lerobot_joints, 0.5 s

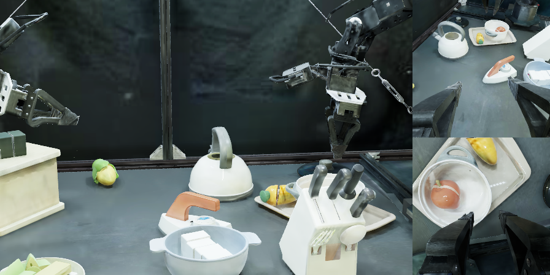R joints -46 -20 47 7 54 -35, 164 -283 109, 3 16 -99, 97 -23 -1, 31. L joints 15 -40 71 -8 -12 1, 89 170 200, 27 -90 -33, -94 -32 10, 59. Camera -896 60 436, 96 -10 -27, -11 -99 0
{"right_j1.pos": -46.3, "right_j2.pos": -19.6, "right_j3.pos": 47.3, "right_j4.pos": 6.5, "right_j5.pos": 54.2, "right_j6.pos": -34.8, "right_grip.pos": 52, "left_j1.pos": 15.2, "left_j2.pos": -40.3, "left_j3.pos": 70.9, "left_j4.pos": -8.1, "left_j5.pos": -11.8, "left_j6.pos": 1.4, "left_grip.pos": 100}

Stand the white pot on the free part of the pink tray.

{"right_j1.pos": -46.8, "right_j2.pos": -20.1, "right_j3.pos": 46.7, "right_j4.pos": 6.4, "right_j5.pos": 54.5, "right_j6.pos": -34.4, "right_grip.pos": 52, "left_j1.pos": 15.2, "left_j2.pos": -40.3, "left_j3.pos": 70.9, "left_j4.pos": -8.1, "left_j5.pos": -11.8, "left_j6.pos": 1.4, "left_grip.pos": 100}
